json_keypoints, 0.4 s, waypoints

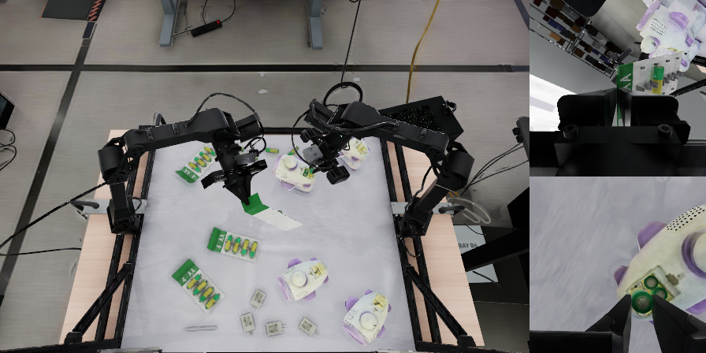R 133 -133 186, -16 31 -94, 88 47 1, 13. L -8 59 283, -87 -40 -28, 49 -69 -54, 1. Camera -287 16 1031, 42 0 -91, 1 -100 1
{"right": {"points": [151.4, -170.1, 298.8, 118.1, -141.1, 186.0, 147.4, -125.6, 186.2]}, "left": {"points": [97.3, 106.9, 316.4, -2.4, 51.6, 277.5, -12.8, 66.3, 289.1]}}

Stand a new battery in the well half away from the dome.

{"right": {"points": [152.5, -169.3, 290.2, 124.8, -136.9, 177.6, 142.5, -127.6, 177.7]}, "left": {"points": [97.7, 107.3, 316.4, -2.3, 52.4, 277.8, -12.0, 66.2, 288.6]}}
